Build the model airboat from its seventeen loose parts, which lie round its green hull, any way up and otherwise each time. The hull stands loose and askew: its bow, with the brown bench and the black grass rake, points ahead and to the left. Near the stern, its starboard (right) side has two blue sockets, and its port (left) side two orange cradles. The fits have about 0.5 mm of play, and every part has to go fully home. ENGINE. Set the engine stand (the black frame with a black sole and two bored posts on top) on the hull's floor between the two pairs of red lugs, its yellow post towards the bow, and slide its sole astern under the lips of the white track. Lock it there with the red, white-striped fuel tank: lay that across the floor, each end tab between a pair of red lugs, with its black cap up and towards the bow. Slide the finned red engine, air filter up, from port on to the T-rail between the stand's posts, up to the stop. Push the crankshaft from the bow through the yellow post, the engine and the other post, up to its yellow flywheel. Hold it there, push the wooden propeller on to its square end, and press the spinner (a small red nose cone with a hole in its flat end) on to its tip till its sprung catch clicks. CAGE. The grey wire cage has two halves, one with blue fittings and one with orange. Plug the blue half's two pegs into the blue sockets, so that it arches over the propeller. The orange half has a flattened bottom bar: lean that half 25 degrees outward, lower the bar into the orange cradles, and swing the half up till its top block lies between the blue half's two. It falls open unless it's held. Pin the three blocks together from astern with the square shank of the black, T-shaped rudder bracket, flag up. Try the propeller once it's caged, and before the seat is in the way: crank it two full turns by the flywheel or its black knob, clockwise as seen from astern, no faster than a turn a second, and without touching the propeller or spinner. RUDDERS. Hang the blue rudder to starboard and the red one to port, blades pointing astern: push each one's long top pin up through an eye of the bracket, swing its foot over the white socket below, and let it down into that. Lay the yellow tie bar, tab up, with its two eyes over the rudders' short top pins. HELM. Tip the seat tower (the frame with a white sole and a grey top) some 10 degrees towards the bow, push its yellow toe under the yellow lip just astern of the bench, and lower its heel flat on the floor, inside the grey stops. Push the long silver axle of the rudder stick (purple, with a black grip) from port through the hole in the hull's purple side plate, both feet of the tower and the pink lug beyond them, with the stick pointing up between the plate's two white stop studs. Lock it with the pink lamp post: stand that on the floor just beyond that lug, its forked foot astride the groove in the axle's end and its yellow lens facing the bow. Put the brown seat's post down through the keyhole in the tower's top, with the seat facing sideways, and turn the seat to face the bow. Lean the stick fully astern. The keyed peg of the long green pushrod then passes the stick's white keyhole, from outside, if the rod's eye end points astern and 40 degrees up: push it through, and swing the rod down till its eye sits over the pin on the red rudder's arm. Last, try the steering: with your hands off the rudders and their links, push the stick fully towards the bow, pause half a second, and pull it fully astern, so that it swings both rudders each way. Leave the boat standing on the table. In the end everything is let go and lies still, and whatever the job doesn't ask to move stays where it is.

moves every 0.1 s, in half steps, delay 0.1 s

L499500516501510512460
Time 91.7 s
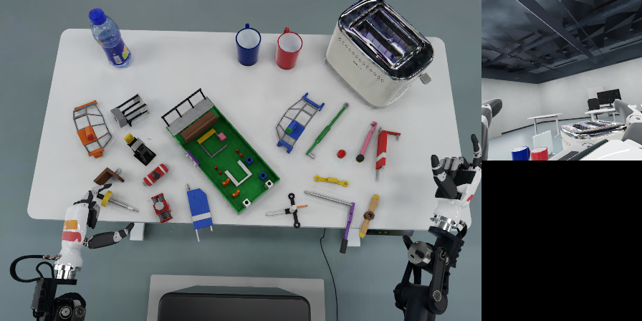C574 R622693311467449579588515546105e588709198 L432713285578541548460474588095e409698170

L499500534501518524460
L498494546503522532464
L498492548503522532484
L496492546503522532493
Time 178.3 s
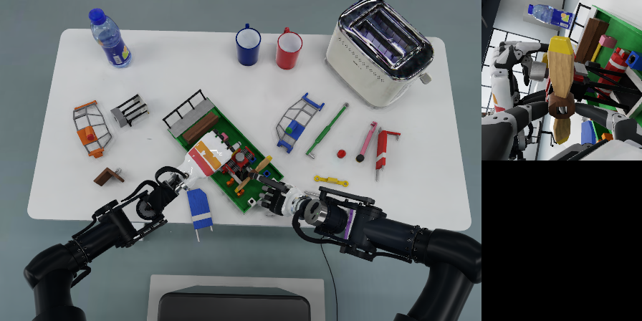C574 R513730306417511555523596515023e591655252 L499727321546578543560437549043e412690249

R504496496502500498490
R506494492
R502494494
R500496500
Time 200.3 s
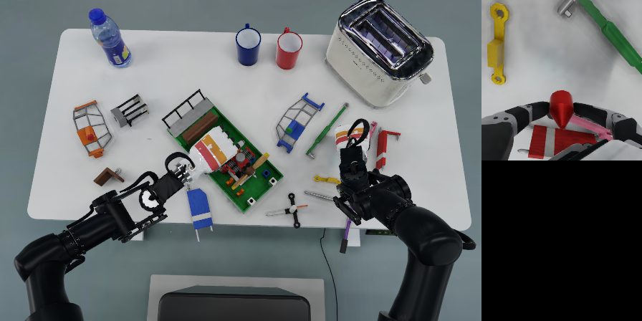C574 R574740327518598498500502600021e576642259 L499727321533589532568454557043e411682254

R469490485489526526490
R472488489489526526490
R472488489489526526490
R472488489489526525490
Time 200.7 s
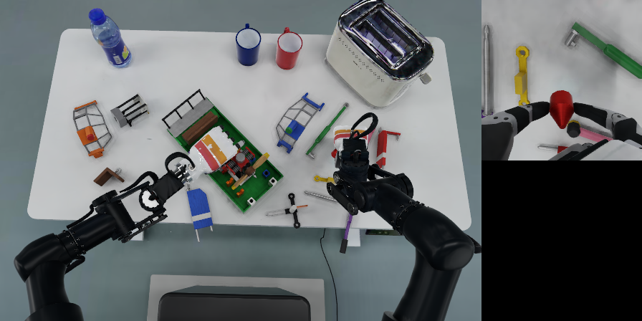C574 R568738323497599488518513598021e577640258 L499727321533589532568454557043e411682254

R469490487489526525490e498490498
R470490489489526526490e496490498
R472490489489526525490
R472490489489526525490
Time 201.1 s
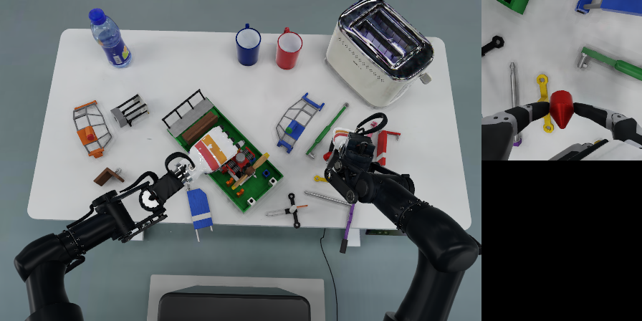C574 R562736320476595482533526591021e578639257 L499727321533589532568454557043e411682254

R471490487489526525490
R473492487489526526490
R471494485487526527490
R473494485487528527490e498494500
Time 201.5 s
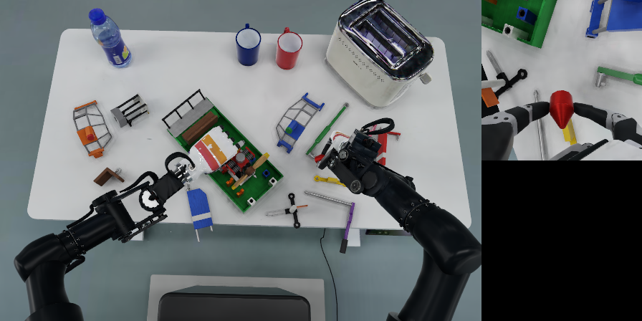C574 R556734318456588481544540581021e580638256 L499727321533589532568454557043e411682254

R471492487489526525490e494490500
R475490489489524523490
R471490487489526525490
R473492487489526525490
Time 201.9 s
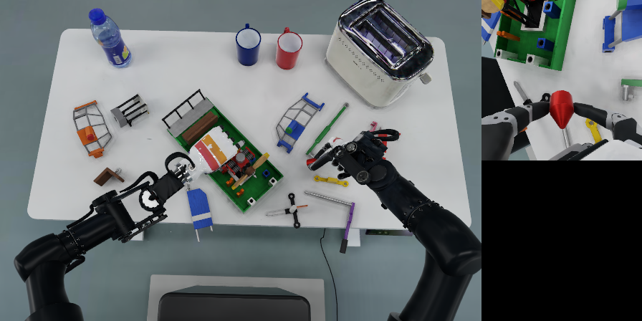C574 R550733315437576484550555567021e581638256 L499727321533589532568454557043e411682254

R471494483487526527490e504496498
R471494483487526527490e502494498
R473494485489526525490
R471492485489526525490
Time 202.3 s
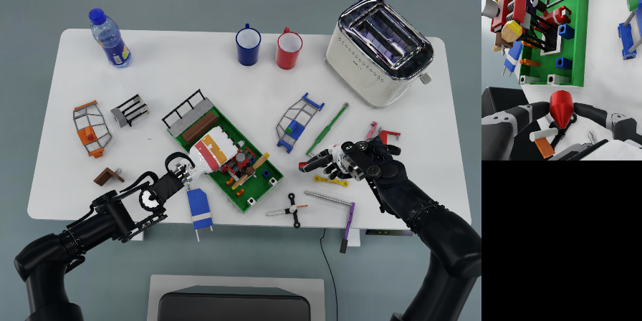C574 R545731312423564491550568554021e582638255 L499727321533589532568454557043e411682254

R471494483487526525490
R471496483487526527490
R471496483487526527490e508500496
R473496483487526527490e506498496
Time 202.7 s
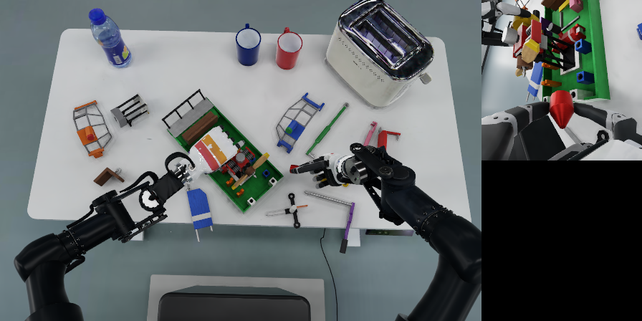C574 R538730309411545504544583535021e586639254 L499727321533589532568454557043e411682254

R473496483489526525490
R473496485489526525490
R471496481487526525490
R471496483487526527490
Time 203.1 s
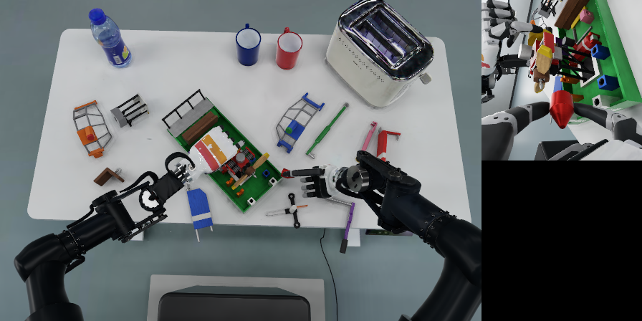C574 R533729306407530519534592521021e589640252 L499727321533589532568454557043e411682254

R471496483487526527490
R471498483487528525490
R469498483487526525490
R471498481489526526490
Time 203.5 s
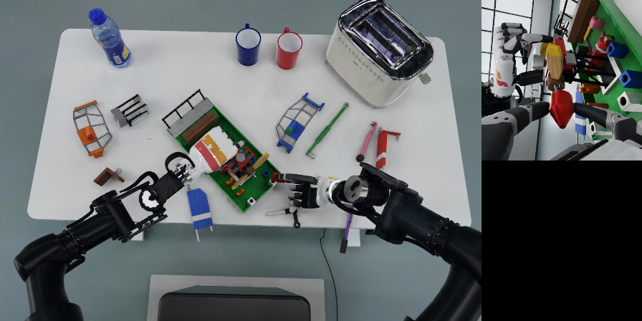C574 R527728304407517533521597509021e593643251 L499727321533589532568454557043e411682254

R473498483489526526490
R475500483489522523490
R481500489493516514490
R486502495494510510490
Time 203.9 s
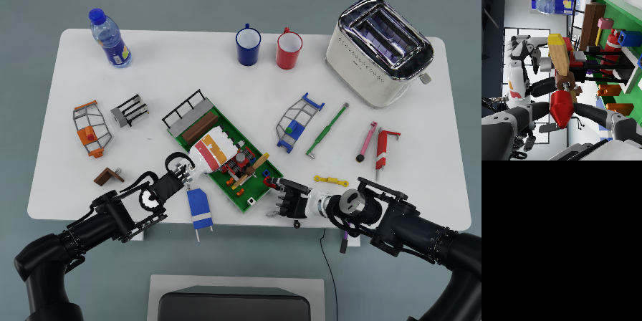C574 R521728301413505549504600499021e595648249 L499727321533589532568454557043e411682254

R488506501496506506490
R486508505498504506490
R486506507498504506490
R486508505498506504490
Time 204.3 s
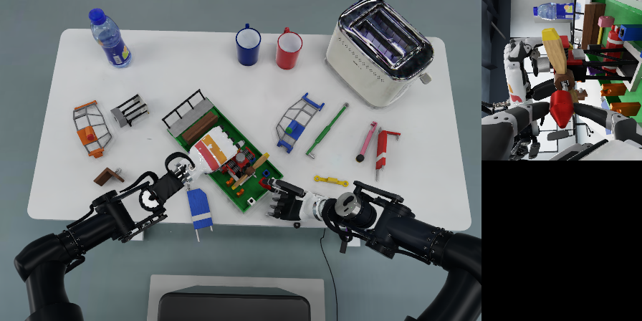C574 R519729301414502551500600496021e595650250 L499727321533589532568454557043e411682254

R488506505500504504490
R494504502
hold
hold
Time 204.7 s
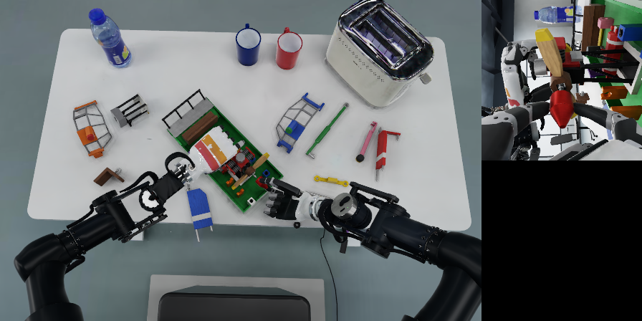C574 R518730302415501553498600496021e594652250 L499727321533589532568454557043e411682254

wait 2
R494500502
R492500504
R492500506
R494500506
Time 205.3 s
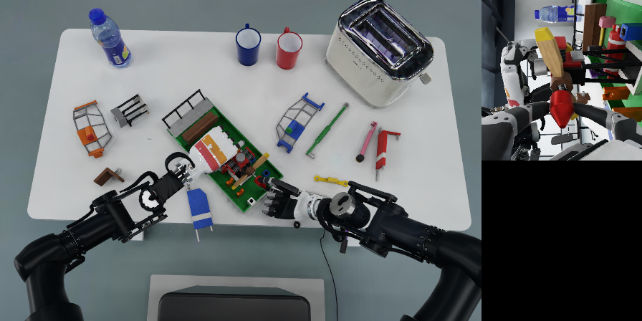C574 R517730302415500553498600496021e593652251 L499727321533589532568454557043e411682254

R492500506
R492500508
R494500508
R494498506
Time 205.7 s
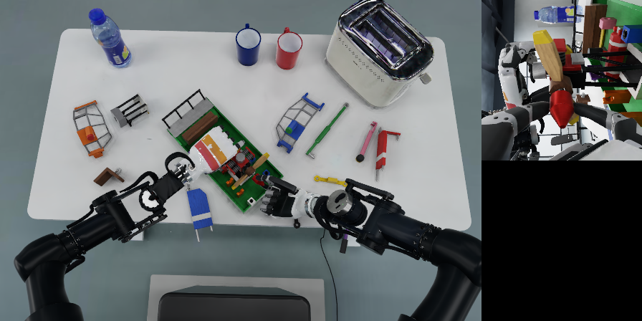C574 R515730303415501553498600496021e592652252 L499727322533589532568454557043e411682254

R494498506
R494498506
R494498506
R494498506
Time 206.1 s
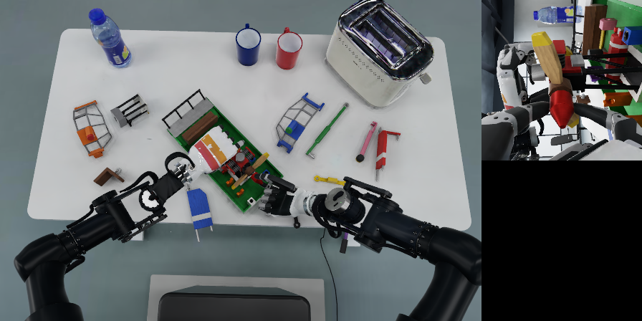C574 R515730304415501553498600496021e592653252 L499727322533589532568454557043e411682254

R494498506
R496498504
R496500504
R496500504
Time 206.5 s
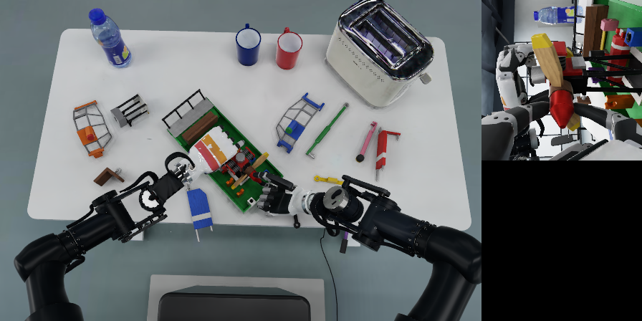C574 R514730305415501553498600496021e591653253 L499727322533589532568454557043e411682254

R496498502
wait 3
R500498500
R502498498 L502500498
R504498498
R504498496
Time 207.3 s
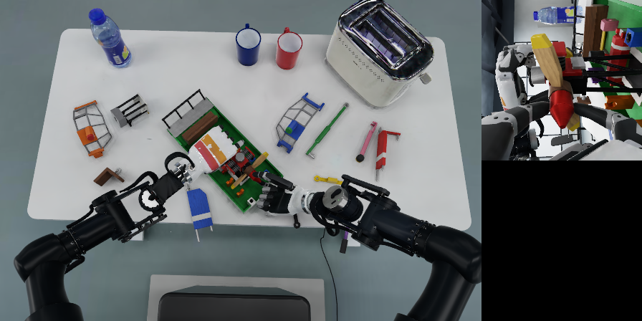C574 R514730305415501553498600496021e591653253 L499727322533589532568454557043e411682254

hold
hold
hold
hold
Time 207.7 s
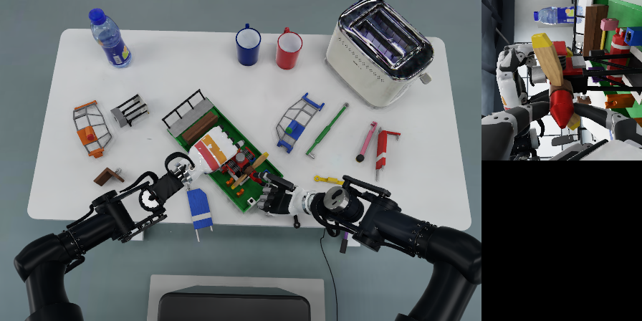C574 R514730305415501553498600496021e591653253 L499727322533589532568454557043e411682254

R500500500502500498523 L500500498500500500521
R500500500502500498523 L500500498500500500521
R500500500500500500518 L500500500500500500518
R500502500500500500505 L498502502500500500506
hold
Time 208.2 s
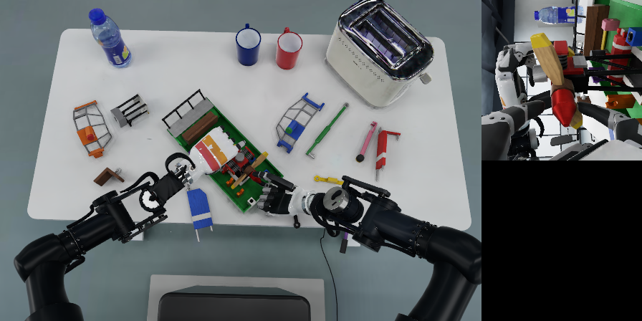C574 R514729305415500553498600497032e591653253 L500727321534589532568454556053e411682254

hold
hold
R514500491 L488488501
R527500485 L478476499
R535498482502498498500 L466468499498498500500
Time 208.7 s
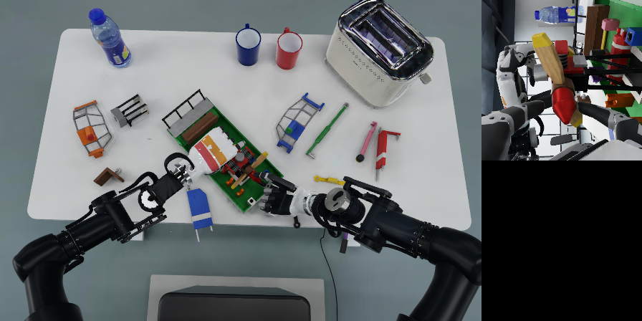C574 R515729304415500553498600497032e592652252 L499726321534589531569454556053e410681253

R535498482504496496500 L462464502
R524494493510492490500 L446466496490490496500
R514490505517488485500 L431470489482484495500
R507488512517488487500 L435480489482486497500
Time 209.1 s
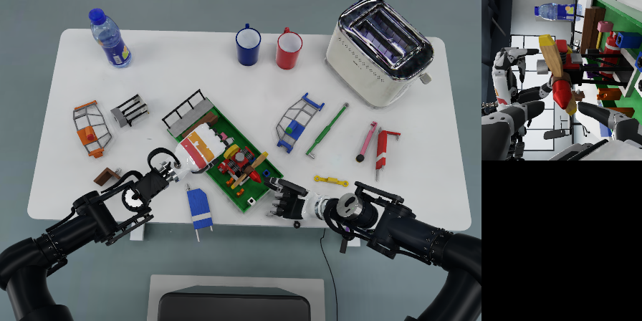C574 R521729302413502549504600502032e595650250 L491719320535590527565456562053e403677251

R507492512515490487496 L433482489482486495500
R507492514517488485500 L429478487482484493500
R507490514515488485500 L427480485482484495500
R507492514515488487500 L427482485482488493500
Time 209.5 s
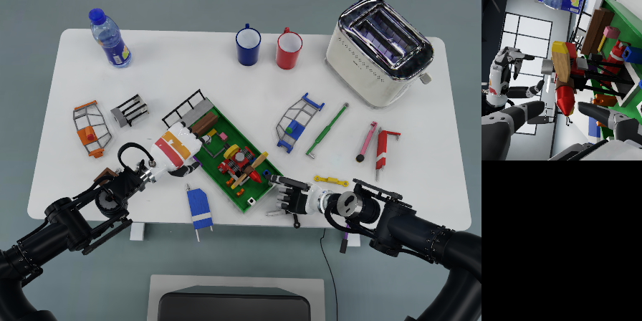C574 R523727304409507541514598516032e594647250 L477714317537591517555463575054e393671244

R505492514517488487500e500496500 L425478485484488493500
R505494512517488485500 L419478486484486493500
R502494508510494492500 L450488490490492496500e477488467
R504496508510494492500 L448490490492494496500e479488467
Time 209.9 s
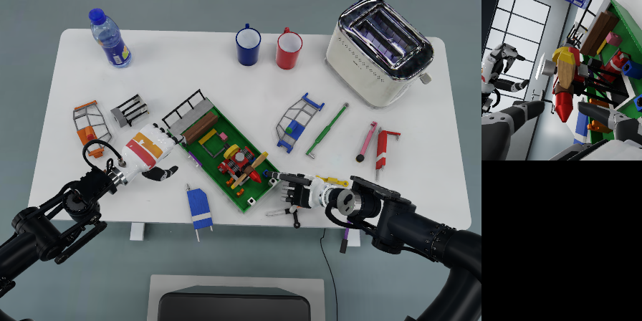C574 R524726307407510535521594527032e594645250 L466710314542590511548468582054e387665237

R506496510513490487500 L441488481488494493500
R507494514517488485500 L423482483486492493500
R502496510512492491500 L450488492492494496500
R502498508510492492500 L448488494494494498500
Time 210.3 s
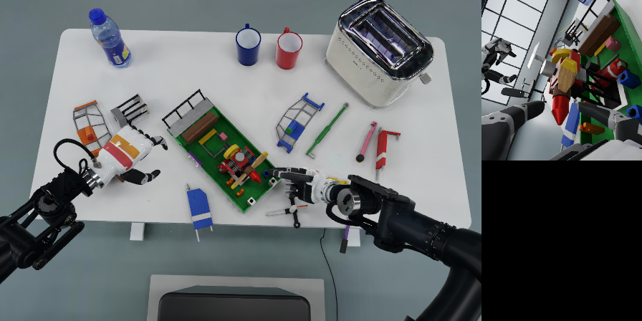C574 R525726309406515530526589538032e593644251 L454707311546588505543473586054e382660229

R504498510514490489500 L439480487492498492500
R507496514517488487500 L421478485492496492500
R504498508510492492500 L446490492496496498500
R502498510510492492500 L448488492496498498500
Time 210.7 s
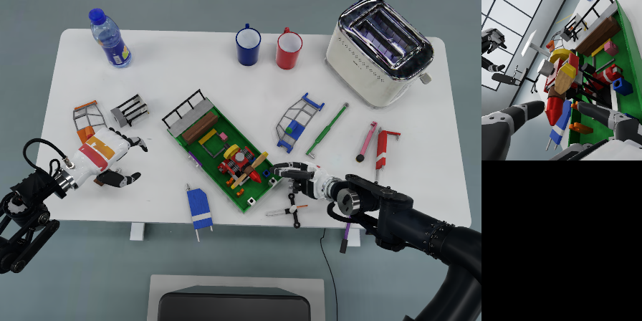C574 R526726310405520525530583547032e591643251 L444703309551586502540475588054e380656224

R505498512515490487500 L441480487494500492500
R505498512517488485500 L423476487494498492500
R502498506510492492500 L450488490
R504498510514490489500 L476498499
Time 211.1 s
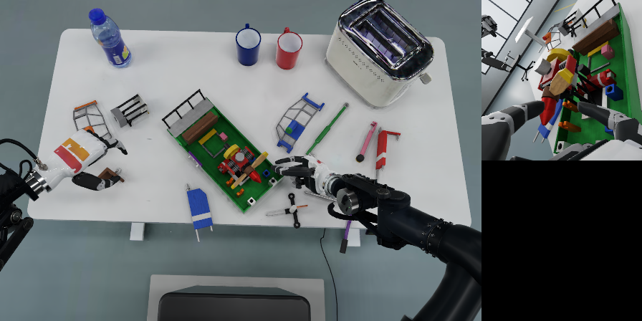C574 R527725312405525521532576556032e590642252 L435700306555583498540476588054e379652220

R509498516521484483500 L496500500
R509498520525482479500
R509500520525482479500
R509500520525482479500e496502502
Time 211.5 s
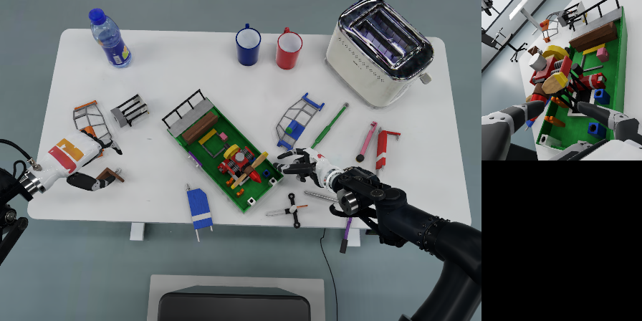C574 R529725315407535513533560572032e588641253 L433700306555584498540476589054e379652220

R511500520525482479500e496504502
R509500520525484479500
R511502518525482479500
R507500518525480479500
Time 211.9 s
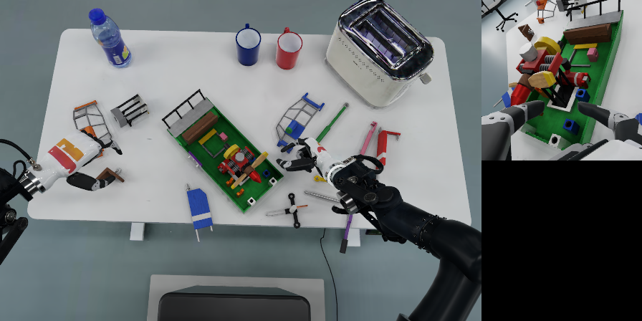C574 R531726319412546510532543585032e587641254 L433700306555584498540476589054e379652220

R511500520525482479500
R509500520525482479500
R509500518525482479500
R509500518525482479500
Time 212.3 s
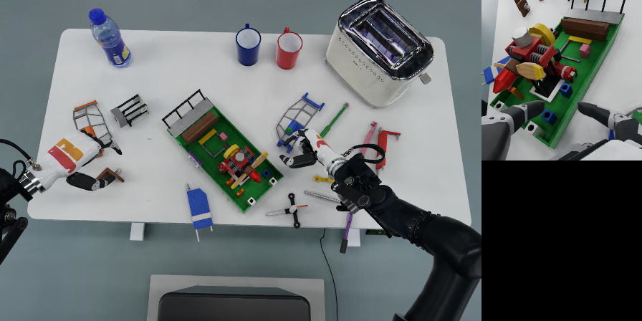C574 R533726323420559507523520595032e584641255 L433700306555584498540476589054e379652219

R509500520525482479500
R509502520525482477500
R509502518525482477500
R509502518525482479500e496512504
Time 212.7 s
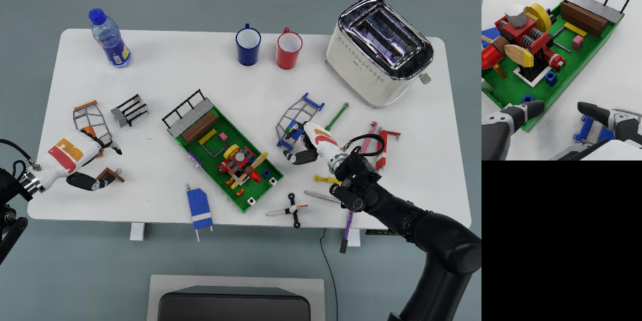C574 R535726326429570509512499599032e581642256 L433700306555584498540476589054e379652219

R511504518525482479500e498514504
R511506518523482481500
R511506518523482479500
R511508518525482479500
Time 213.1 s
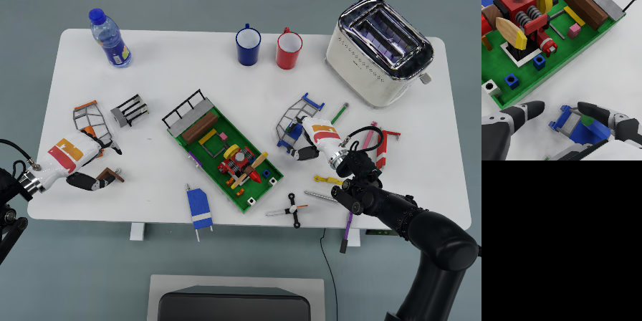C574 R537726330439578514496480598032e580644258 L433700306555584498540476589054e379652219

R509510518525482479500
R511514516525482479500 Le498510496
R509514516525482477500 Le498510496
R509516516521484479500 L500514494
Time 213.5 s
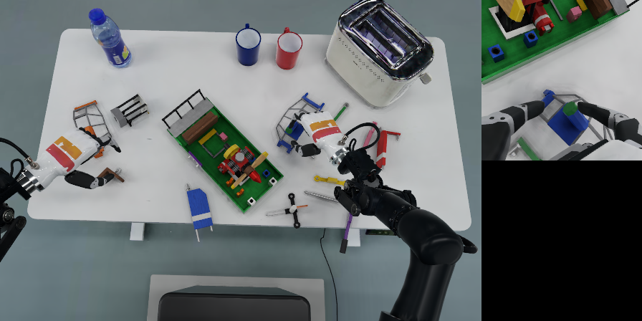C574 R539728334449584521479464591032e578648259 L433699306555584498540476589054e379652219

R507512514517486483500e506528500
R506510510515488487500e512526497 L502492504
R508504508510496496500 L502494502
R506506506508496494500
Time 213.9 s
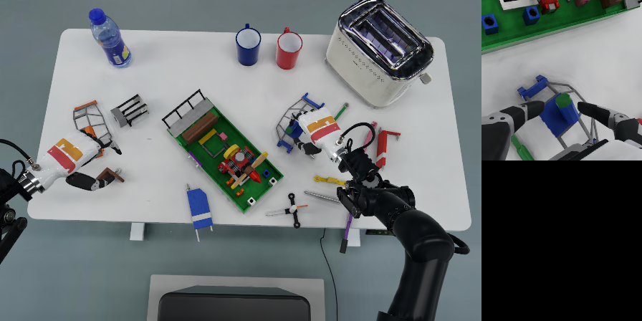C574 R540730336455585526468457585032e578653259 L433700306555584498540476589054e379653219

R504506508510492492500
R504508508512490489500
R506508508512490489500
R502506504508494494500e512516495
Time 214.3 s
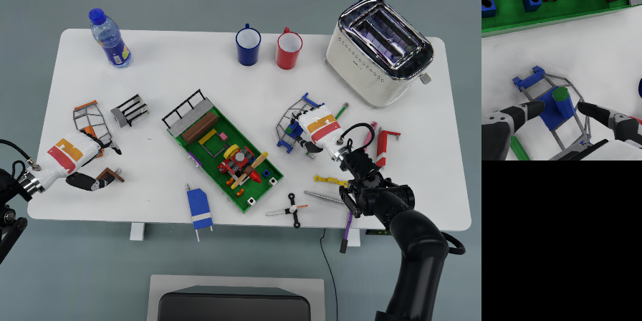C574 R541731337459586530460453579032e578655259 L433700306555584498540476589054e379653219

Re514510495
R504500504
R504500502
hold
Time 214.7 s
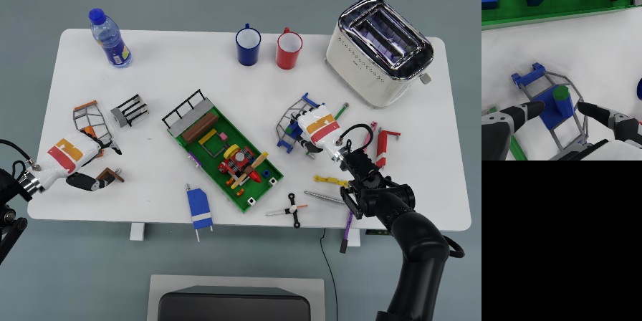C574 R541732338460586531459453578032e579657259 L433700306555584498540476589054e379653219

hold
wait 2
R496512506
R492522510
R490526510
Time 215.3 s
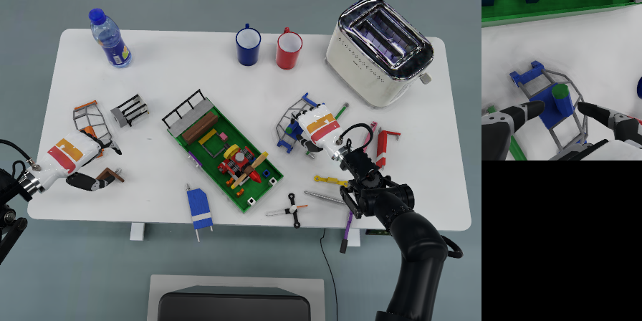C574 R540734339460586531459453578032e578659259 L433700306555584498540476589054e379653219

R490524510
R492522508
R492522508
R494514506e504522494
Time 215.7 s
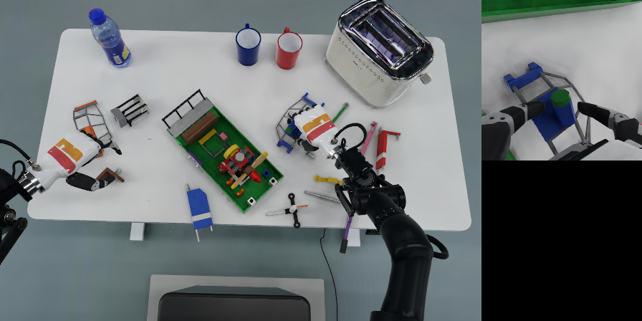C574 R539738341460586531459453578032e576665258 L433700306555584498540476589054e379653219

R496506502e508510496
R504500502500502500470
R504500502500502498470
R502500500500500500487
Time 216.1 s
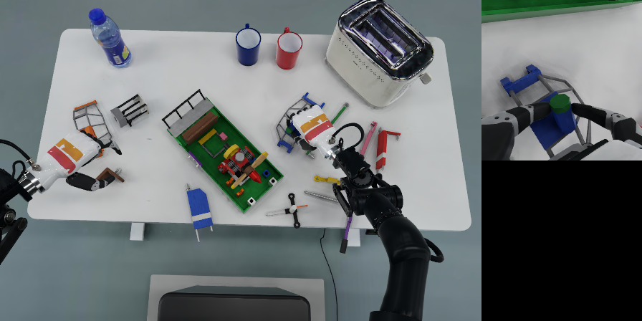C574 R539739341460586531459453578018e576667258 L433700306555584498540476589054e379653219

R500500500500500500487
R502500500500500500487
R502486500
R500474500
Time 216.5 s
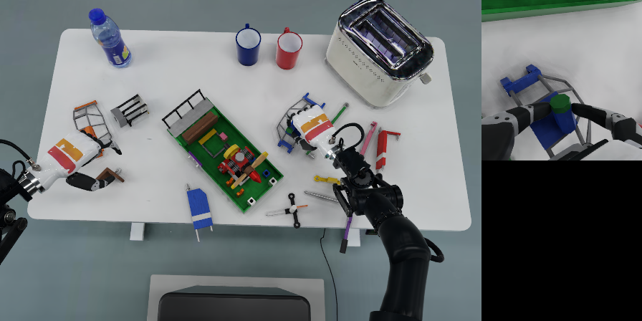C574 R539738341460586531459453578018e576666258 L433700306555584498540476589054e379653219

R500456502
R500446502
R500462504e520470497
R500484502e514492495
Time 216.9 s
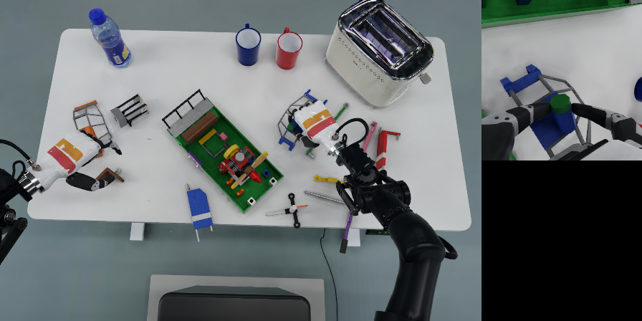C574 R539730341461586531458453577018e579659258 L433700306555584498540476589054e379653219

hold
hold
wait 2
R494474494490506510490
R489446488481512521490
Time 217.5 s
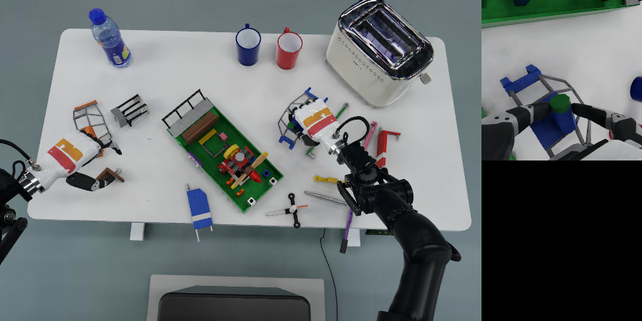C574 R539729340459586529461455580018e581656258 L433700306555584498540476589054e379653219

R485424489479512525490
R485426489479510525490
R485434489479510525490e535464478
R485442489479510525490e533474479
